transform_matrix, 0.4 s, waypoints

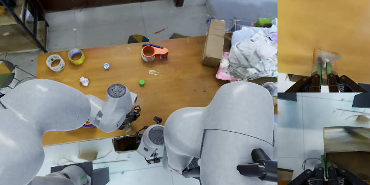R 146 -36 -43, 4 6 -100, -12 99 6, 4. L 236 52 16, -18 -5 -98, 27 -96 0, 12. Camera 69 22 956, 33 -5 -94, -14 -99 0
right matrix: -0.992 -0.118 0.040 0.146 -0.115 0.991 0.062 -0.036 -0.047 0.057 -0.997 -0.043; gripper: 0.004
left matrix: 0.947 0.267 -0.181 0.236 0.262 -0.964 -0.050 0.052 -0.188 0.000 -0.982 0.016; gripper: 0.012

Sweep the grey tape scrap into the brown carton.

right matrix: -0.993 -0.114 0.040 0.146 -0.111 0.992 0.059 -0.036 -0.047 0.054 -0.997 -0.043; gripper: 0.000
left matrix: 0.950 0.262 -0.172 0.202 0.258 -0.965 -0.042 0.072 -0.177 -0.005 -0.984 0.020
